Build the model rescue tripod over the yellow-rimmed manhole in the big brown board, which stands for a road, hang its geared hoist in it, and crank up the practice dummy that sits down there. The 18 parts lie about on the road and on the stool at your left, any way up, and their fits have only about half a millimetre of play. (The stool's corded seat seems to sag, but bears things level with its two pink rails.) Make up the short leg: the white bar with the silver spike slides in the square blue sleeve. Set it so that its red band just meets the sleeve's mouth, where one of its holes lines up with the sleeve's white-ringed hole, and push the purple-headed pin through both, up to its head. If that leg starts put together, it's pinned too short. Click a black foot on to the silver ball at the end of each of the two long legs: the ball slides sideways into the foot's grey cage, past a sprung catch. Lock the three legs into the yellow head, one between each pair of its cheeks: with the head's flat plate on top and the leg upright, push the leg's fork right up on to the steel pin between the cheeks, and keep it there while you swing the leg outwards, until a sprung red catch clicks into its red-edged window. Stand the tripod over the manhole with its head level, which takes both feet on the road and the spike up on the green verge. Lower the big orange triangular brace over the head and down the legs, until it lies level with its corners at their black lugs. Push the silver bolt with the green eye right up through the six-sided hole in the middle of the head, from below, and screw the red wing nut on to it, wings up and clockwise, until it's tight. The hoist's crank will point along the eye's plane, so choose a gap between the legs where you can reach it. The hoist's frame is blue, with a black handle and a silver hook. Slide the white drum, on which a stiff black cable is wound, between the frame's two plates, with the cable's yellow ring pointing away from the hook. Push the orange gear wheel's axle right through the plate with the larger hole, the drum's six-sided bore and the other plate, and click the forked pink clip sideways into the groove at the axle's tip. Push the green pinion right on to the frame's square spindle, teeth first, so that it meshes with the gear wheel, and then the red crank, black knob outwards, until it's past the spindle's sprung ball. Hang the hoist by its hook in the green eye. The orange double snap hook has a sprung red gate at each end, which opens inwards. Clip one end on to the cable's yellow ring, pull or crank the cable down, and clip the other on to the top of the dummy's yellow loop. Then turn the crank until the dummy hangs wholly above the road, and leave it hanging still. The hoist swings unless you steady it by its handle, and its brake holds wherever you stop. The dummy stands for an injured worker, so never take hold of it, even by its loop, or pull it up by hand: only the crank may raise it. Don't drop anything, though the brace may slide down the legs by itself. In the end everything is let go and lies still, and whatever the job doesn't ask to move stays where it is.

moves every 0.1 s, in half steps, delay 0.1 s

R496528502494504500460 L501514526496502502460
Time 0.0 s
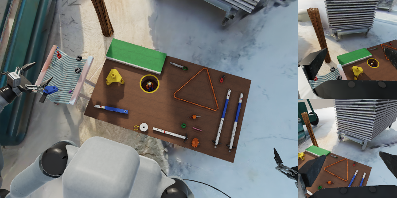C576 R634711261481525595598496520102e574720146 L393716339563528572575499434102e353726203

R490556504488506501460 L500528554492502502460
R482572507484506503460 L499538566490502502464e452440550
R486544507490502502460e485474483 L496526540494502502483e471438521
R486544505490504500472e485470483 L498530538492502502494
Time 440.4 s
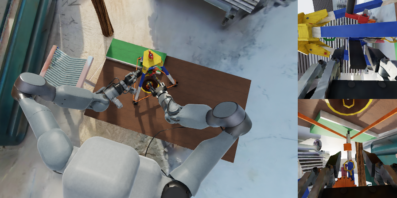C576 R508809360464551578409500458044e583697280 L496779365577500564500600500040e373717316

R497506514
R497506512
R494508510e508522492
R496506508e512522489
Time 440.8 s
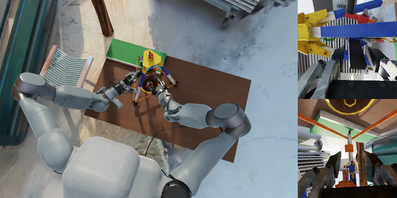C576 R506811362464551578409500458044e584701279 L496779365577500564500600500040e373717316

R502502504
R504498504
hold
hold
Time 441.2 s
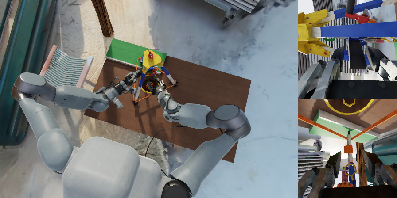C576 R506811363464551578409500458044e584703279 L496779365577500564500600500040e373717316

R499504520
R496508536
R494508540
R495506530
R495508522
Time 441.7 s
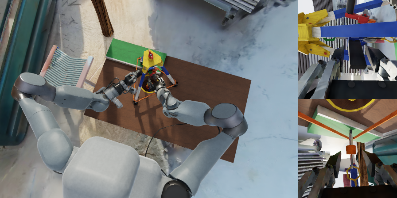C576 R505812370464550579409500458044e582705281 L496779365577500564500600500040e373717316

R493508516
R493508512
R496506508
R496506506
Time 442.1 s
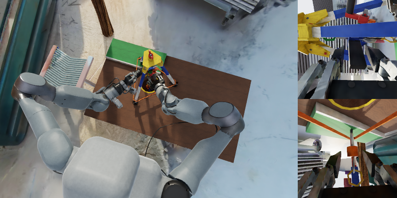C576 R505814372464550579409500459044e580706282 L496779365577500564500600500040e373717316

R496506508
R492508510
R494508510
R496506506
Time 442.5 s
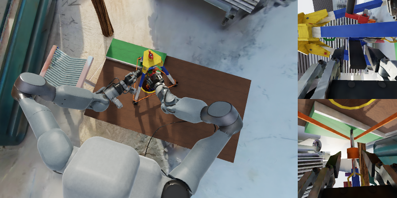C576 R504815373464550579409500458044e580707283 L496779365577500564500600500040e373717316

R498502502498500500460
R498500500498498500460
R498498500500498500466
R502498502502500500479
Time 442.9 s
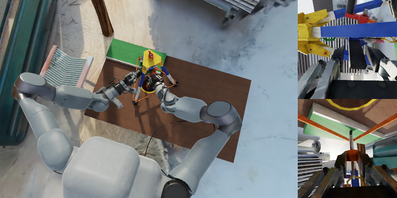C576 R503815374463551578409499458022e579707283 L496779365577500564500600500040e373717316

R502498502500500500479
R502500502500502500479
hold
hold
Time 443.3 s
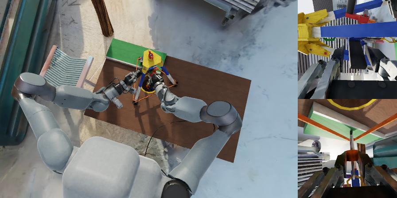C576 R504815374464551578409500458022e579707283 L496779365577500564500600500040e373717316

hold
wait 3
R500512492496498498490
R501524486494496496490
R503530484492496494490
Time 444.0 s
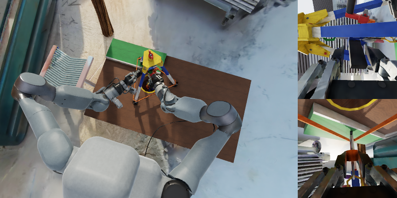C576 R503816373463552577410499457022e579708283 L496779365577500564500600500040e373717316

R509538482490498492490
R509540478488498493490
R507542478488496495490e485494513
R507540480490496494490e483494513
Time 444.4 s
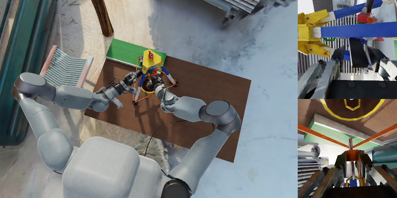C576 R503822370464558573410499456022e577707284 L496779365577500564500600500040e373717316

R509538482492496492490
R511538479490498492490
R509540478490498494490
R507540476490496494490
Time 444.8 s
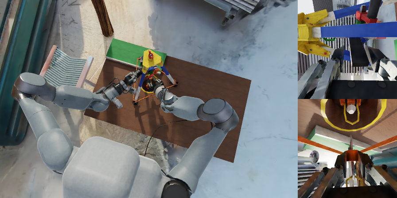C576 R504827368464563569411500454022e575707286 L496779365577500564500600500040e373717316

R509542476488496495490e486500511
R509540478488498493490e484498511
R511538479490496492490
R509538486490498492490
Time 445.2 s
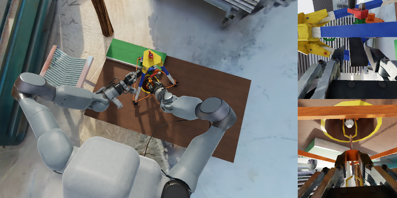C576 R504833365465568564412500452022e573708288 L496779365577500564500600500040e373717316

R509538488490500492490
R504530490490500494490
R506522494494500498490
R504518494
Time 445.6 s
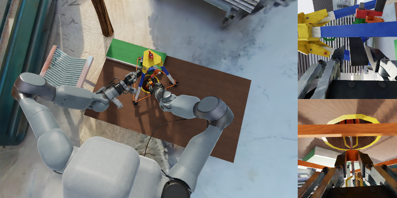C576 R505838364467572561412500452022e571709289 L496779365577500564500600500040e373717316

R504506494504500502490
R502498494508500504490
R504492492510500506490
R504490494510500506490
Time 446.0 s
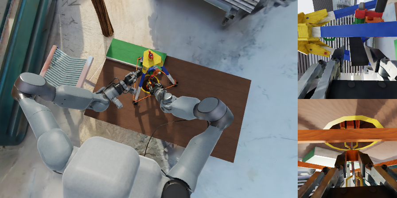C576 R505837364465568565412501452022e572710288 L496779365577500564500600500040e373717316

R504496494
R504502494e498496502
R502502496
hold
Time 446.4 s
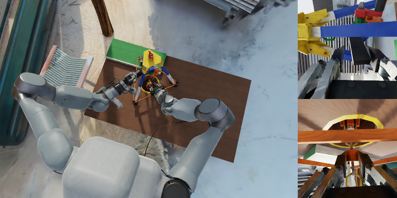C576 R505837364465566566412501452022e573711287 L496779365577500564500600500040e373717316

hold
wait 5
R498502504500494500490
R494502510498490500490
R499504516500490500490
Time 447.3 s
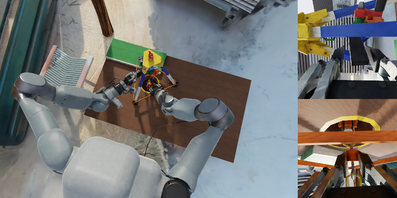C576 R504837363461566564414499449022e572711288 L496779365577500564500600500040e373717316

R499504518500492500490
R499506516
R497504516500496498490
R495500514
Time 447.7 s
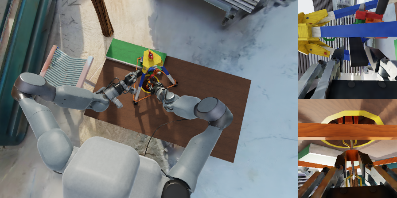C576 R503838366458567562417499445022e571711288 L496779365577500564500600500040e373717316

R497498516
R497494514
R497490512
R496488510
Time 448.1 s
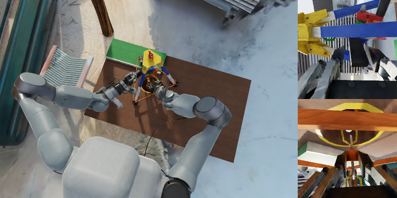C576 R502837368458567562417500444022e570710289 L496779365577500564500600500040e373717316

R498486508
R498490502
R498494502
R502498502
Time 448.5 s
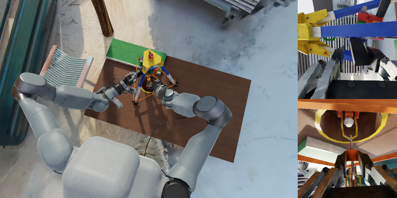C576 R501835369458567562417500444022e570709289 L496779365577500564500600500040e373717316

R502500502
hold
R502500502500502500524
R502500502500502500524
R502500502500500500521
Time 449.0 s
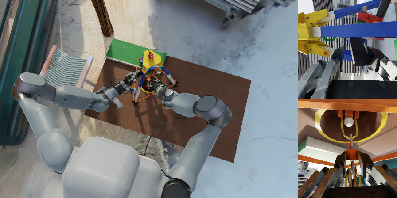C576 R501835369458566562417500445037e570709289 L496779365577500564500600500040e373717316

R502500500500500500507
hold
hold
hold
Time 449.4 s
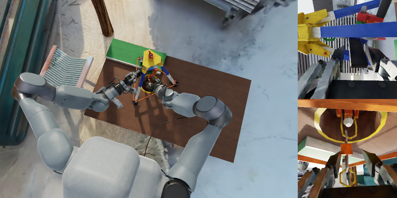C576 R501835369458566562417499444044e570709289 L496779365577500564500600500040e373717316

hold
hold
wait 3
R517472473
R536444446
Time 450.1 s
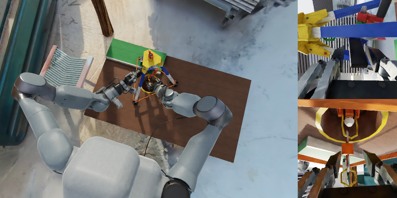C576 R503834367459566562417500445044e573707287 L496779365577500564500600500040e373717316

R537430436498504508496
R523430435495506514500
R506442448491510522500
R494446462491514528500
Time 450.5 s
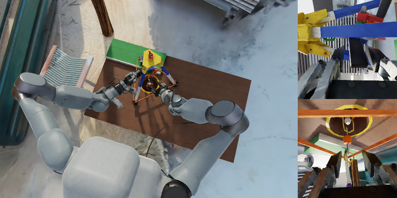C576 R509819355455564563414488451041e585698278 L496779365577500564500600500040e373717316

R489452470491516532500
R489452474491516532500
R493454476493516532500
R493454476493516532500
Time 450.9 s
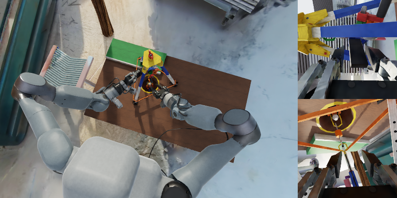C576 R508811351450558564414469461041e592697270 L496779365577500564500600500040e373717316

R497458476493514532500
R495454480496514534500
R501456482498514534500
R499458482498512534500
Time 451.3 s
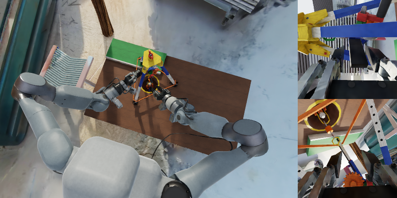C576 R508802347444547568420448471041e599699260 L496779365577500564500600500040e373717316

R503458486500510534500
R505456488502510536500
R510460492502508536500
R512464493504506536500
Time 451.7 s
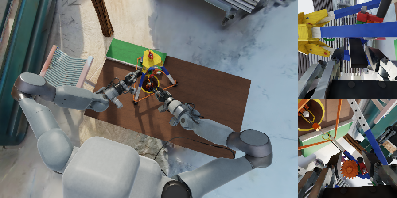C576 R509794344438532572434429475041e604704251 L496779365577500564500600500040e373717316

R518468501506504534500
R524474507506502534500e502520494
R518488507503500520500e496506506
R510504504
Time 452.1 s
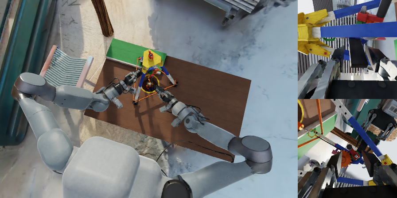C576 R512788344434516573451417473041e605708247 L496779365577500564500600500040e373717316

hold
hold
hold
L496500498506506500500
L492500496512512499500
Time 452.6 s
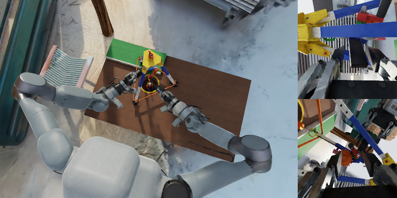C576 R512788344434516573451417474041e605708248 L496779364579498561501600503040e373717316

L490504500508508500500
L488506503508506500500
L492502496512510497500
L490506498510508500500
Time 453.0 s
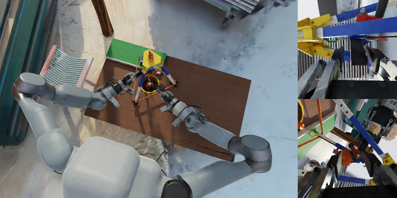C576 R512788344434516573451417474041e605708248 L495779364582493556502600509040e373717316

L494506500504504502460
L498502500500500500460
L500500502500500500471
L500500500500500500477
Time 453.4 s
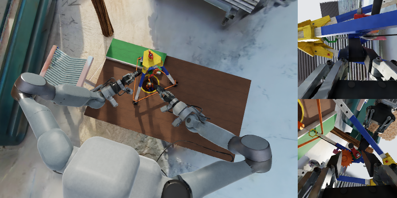C576 R512788344434516573451417474041e605708249 L494779364583493555502599511024e373717316

L500500500500500500477
L500500500500500500477
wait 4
R489502515
R479504525500498498500
R477504527502496498500
R487504523e482490541
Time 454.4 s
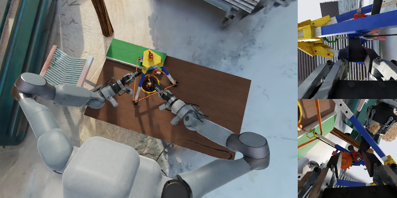C576 R509789348433516572451417473041e603708253 L494779364583493555502599511024e373717316

R489504519e482486539
R489504513
R492502510
R494502510
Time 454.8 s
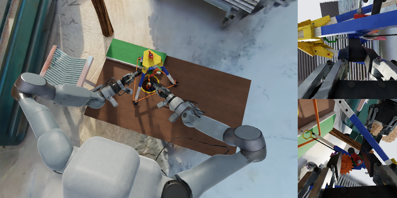C576 R507789351432516572451417472041e600707258 L494779364583493555502599511024e373717316

R493502512
R491502512e487492525
R494502510e487488525
R496500502500498500460
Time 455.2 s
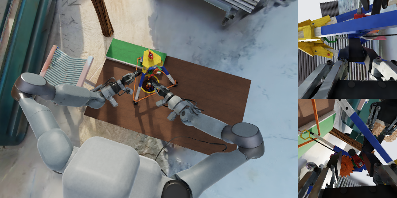C576 R505790353432516572451417472036e599707261 L494779364583493555502599511024e373717316

R502502500500500500460
R502500500500500500470
R502500500500500500489
R502500500500500500488
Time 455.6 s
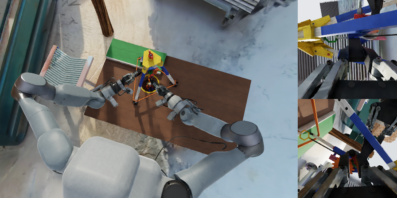C576 R505790353432516571451417472013e598706262 L494779364583493555502599511024e373717316

R502500500500500500488
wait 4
R510502506
R520504509
R529500513
R533496515
R529488513e500478502
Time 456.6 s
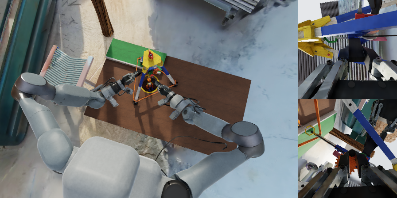C576 R509790354432516571452417472013e599705261 L495779364583493555502599511024e373717316

R527482511e500474502
R518476507
R514472505
R508470504
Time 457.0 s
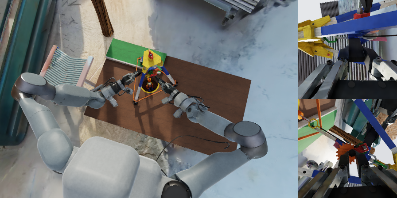C576 R514785356432516572451417472013e599701260 L495779364583493555502599511024e373717316

R502470500
R496468496
R490468494
R484470493
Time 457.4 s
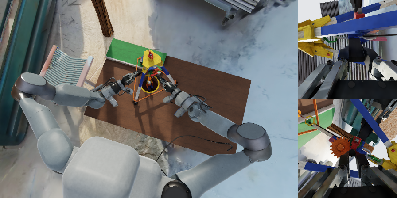C576 R514781356432516572451417473013e600698258 L495779364583493555502599511024e373717316

R480472491
R473476487
R467480485
R465488486
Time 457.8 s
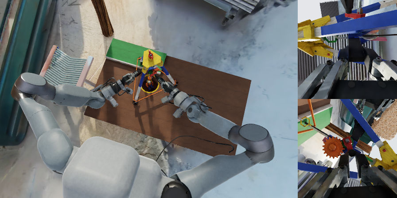C576 R511777354433516572451417473013e601695257 L494779364583493555502599511024e373717316

R463496484
R461504484
R461510484
R467520487
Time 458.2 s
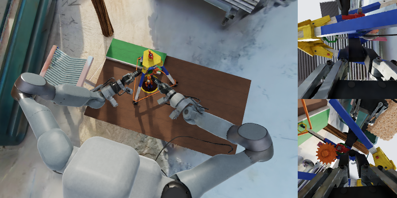C576 R505777352432515572451417472013e600696259 L494779364583493555502599511024e373717316

R474524491e496526508
R482528493e496530506
R488528497
R494532500
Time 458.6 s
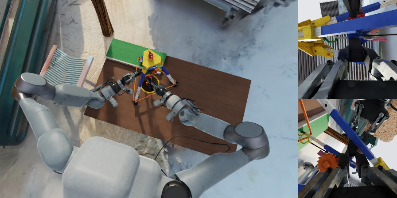C576 R502781351432516572451417472013e599701261 L494779364583493555502599511024e373717316

R500532502
R506530506
R512528507
R519526511
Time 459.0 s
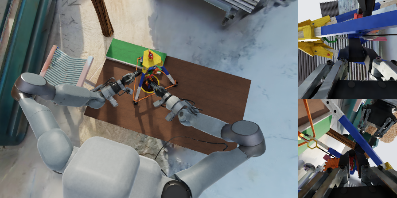C576 R502787351432515571452417472013e598704262 L494779364583493555502599511024e373717316

R523522513
R527516515
R529510515
R531502515
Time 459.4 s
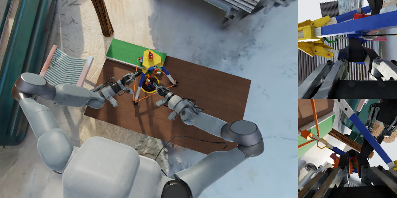C576 R506790353431516571452417472013e598705262 L495779364583493555502599511024e373717316

R533496517e500484502
R531486515e500478502
R525482511
R520476509
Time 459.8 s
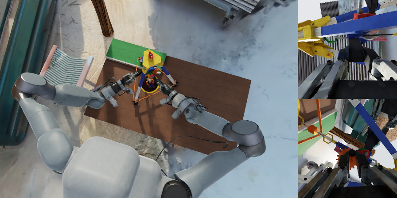C576 R512789355432516571451417473013e598703262 L495779364583493555502599511024e373717316

R516470507
R508468504
R502468500
R496468498
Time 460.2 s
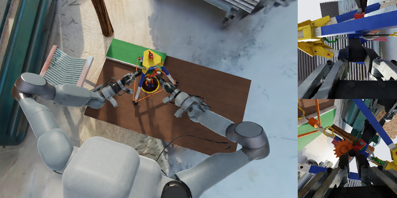C576 R514783356432516572451417473013e600699259 L495779364583493555502599511024e373717316

R490466494
R484470493
R480472491
R475478489
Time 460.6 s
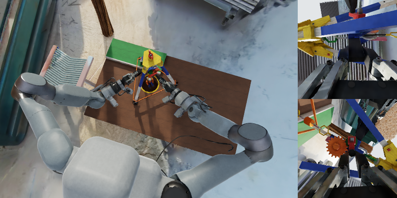C576 R513778355433517572451417473013e601696258 L494779364583493555502599511024e373717316

R473484489
R475488489
R482492491
R482496491
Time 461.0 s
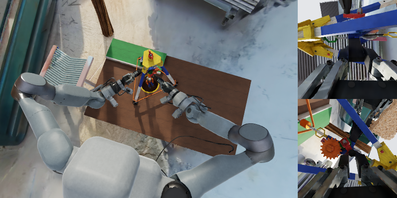C576 R510777354433516572451417473013e601695258 L494779364583493555502599511024e373717316

R480498491
R478498491
R475498489
R480500491e504512496
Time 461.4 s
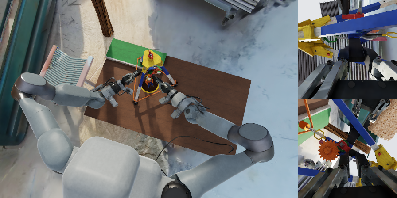C576 R509776353433516572451417472013e601695258 L494780364583493555502599511024e373717316

R484500493e504512494
R492500496
R494500496
R494500496
